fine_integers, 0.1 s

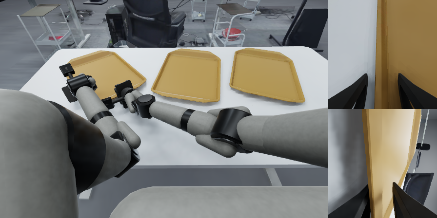R 619 262 24, 72 56 -41, 33 25 91, 25. L 627 453 16, 62 48 -62, 61 -79 0, 39. Base. Camera 65 61 490, 69 1 -72, 0 -100 -1
61884,26193,2400,10167,20669,13411,2548,62665,45313,1584,-24628,-8402,-11912,3902,0,0,0

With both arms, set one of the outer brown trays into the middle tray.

61837,26280,2427,10167,20669,13411,2376,62613,45386,1557,-24608,-8414,-11904,3660,0,0,-1
